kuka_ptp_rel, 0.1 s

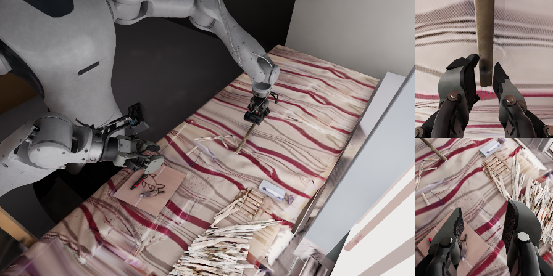R joints -65 -58 67 -128 -40 -7 66, 404 -37 315, 49 71 -51, 81 -59 -3, 46. L joints 17 -32 11 -56 75 -53 -3, 411 514 37, 4 -2 -100, -99 -15 -4, 15. Camera 773 -302 859, -42 53 -74, 78 62 0

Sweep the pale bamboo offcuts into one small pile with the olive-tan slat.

R: GRIP(46.0)
L: PTP_REL {A1 -0.72, A2 -1.02, A3 2.99, A4 1.68, A5 -1.80, A6 1.56, A7 1.15}
L: GRIP(0.0)
